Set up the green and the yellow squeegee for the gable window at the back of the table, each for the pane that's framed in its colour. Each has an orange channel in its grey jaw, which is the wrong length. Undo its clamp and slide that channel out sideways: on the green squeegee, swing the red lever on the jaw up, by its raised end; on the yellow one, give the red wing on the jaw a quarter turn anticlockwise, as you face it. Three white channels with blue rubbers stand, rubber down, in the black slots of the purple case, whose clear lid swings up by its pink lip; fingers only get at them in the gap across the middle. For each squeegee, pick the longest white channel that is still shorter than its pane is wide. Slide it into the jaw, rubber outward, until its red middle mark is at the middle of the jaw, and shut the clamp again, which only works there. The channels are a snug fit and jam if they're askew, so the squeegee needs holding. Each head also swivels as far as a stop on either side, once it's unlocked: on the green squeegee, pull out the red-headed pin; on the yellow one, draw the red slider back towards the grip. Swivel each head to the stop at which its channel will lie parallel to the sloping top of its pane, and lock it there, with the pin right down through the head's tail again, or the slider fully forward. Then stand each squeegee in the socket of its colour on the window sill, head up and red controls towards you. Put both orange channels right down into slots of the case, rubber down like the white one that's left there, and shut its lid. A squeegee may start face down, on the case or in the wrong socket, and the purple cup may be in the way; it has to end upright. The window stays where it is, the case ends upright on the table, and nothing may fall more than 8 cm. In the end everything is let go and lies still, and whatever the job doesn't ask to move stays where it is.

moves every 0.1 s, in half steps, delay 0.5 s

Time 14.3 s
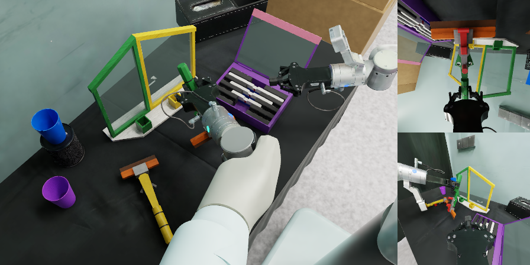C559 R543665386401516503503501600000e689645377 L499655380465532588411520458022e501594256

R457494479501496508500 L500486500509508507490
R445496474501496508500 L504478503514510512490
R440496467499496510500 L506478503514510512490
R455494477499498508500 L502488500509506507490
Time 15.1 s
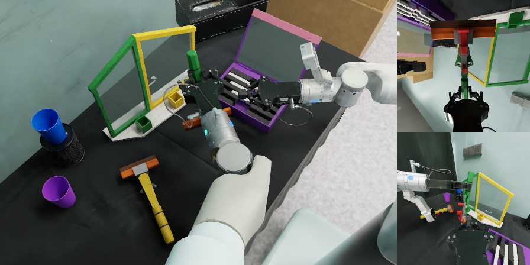C559 R524664376400506499499501600000e671659373 L502646381475511596404511474022e501597253

R479498489 L502490502507506505490
R485498494 L500492502506504503490
R492498497 L502490502505504505490
L506486503507506507490
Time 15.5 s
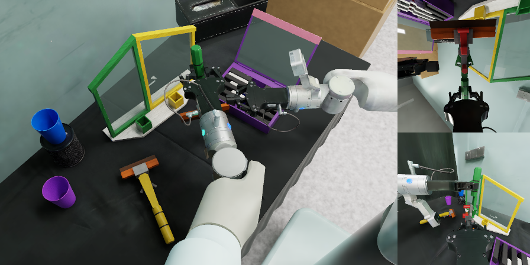C559 R518664372400503498498501600000e664662372 L503642382480502598402507480022e501597253

L506486503509506507490
L504486503509506507490
L502494500504504503490
hold
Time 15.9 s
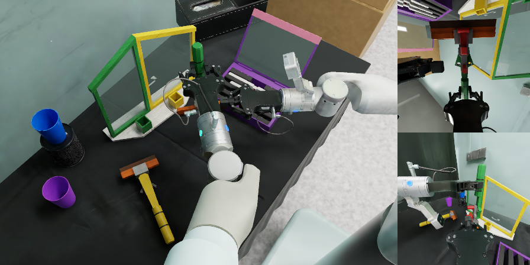C559 R515663371400501497497500600000e661663371 L503641382483497599401504483022e501598253

hold
hold
hold
hold
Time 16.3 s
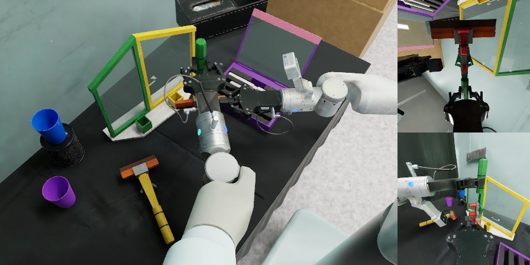C559 R515663371400501497497500600000e661663371 L504638382487491599401500487022e501599254

hold
hold
hold
hold
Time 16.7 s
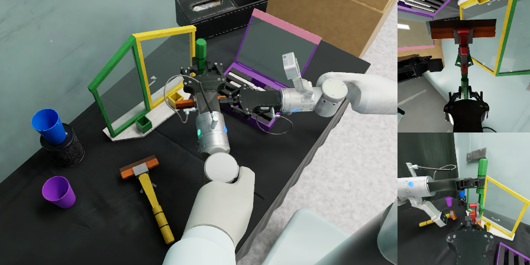C559 R515663371400501497497500600000e661663371 L504638382487492599401500487022e501599254

R481500505498498502500
R460498512497498504500
R456496512
R459496506
R468500499
R472502496
R485506494
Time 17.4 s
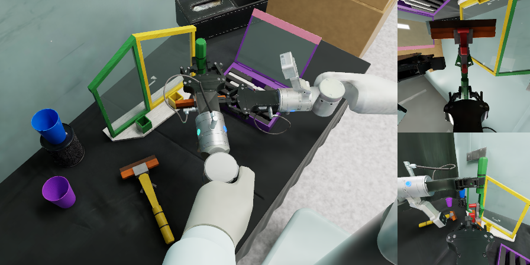C559 R511664372400500496496501600000e658663371 L504638382487492599401500487022e501599254

R495508493
R502516484
R504524472
R505532466
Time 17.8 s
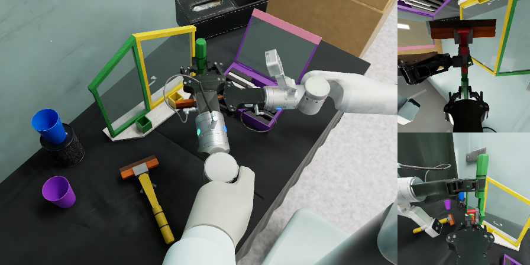C559 R504663373400500496496501600000e651664371 L504638382487492599401500487022e501599254

R505538468
R522524485
R540506500
R538496516500498486526
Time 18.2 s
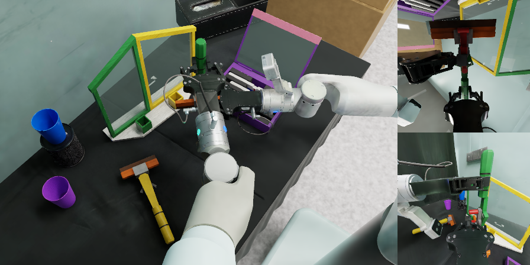C559 R504665370400499496496500600000e650665370 L504638382487492599401500487022e501599254

R529498523500496474526
R518492527502496470521
R510492528505496468505
R506490529505494466500
